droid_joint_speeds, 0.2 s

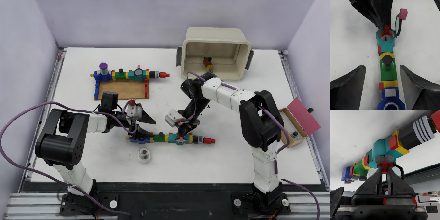R joints 33 120 90 -70 -43 -100, 255 -27 66, -47 51 -73, -75 -66 2, 12. L joints -12 98 38 11 77 48, 267 87 86, -6 -98 -17, -100 6 0, 50. Camera -184 49 954, 52 -1 -85, -1 -100 1

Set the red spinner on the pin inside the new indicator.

[0.00, -0.01, -0.02, 0.01, 0.00, 0.00, 1.00, 0.00, 0.00, 0.00, 0.00, 0.00, 0.00, 0.47]
